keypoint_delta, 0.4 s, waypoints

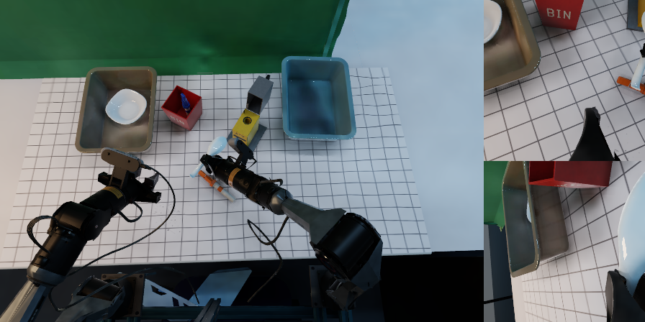R -93 782 274, -67 51 54, 51 84 -17, 11. L -227 672 195, 22 77 60, 94 0 -34, 42. Camera 878, 1 94 33, 100 -1 0

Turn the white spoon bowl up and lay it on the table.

R500495499502518486500477521 L500500500504500498496500501
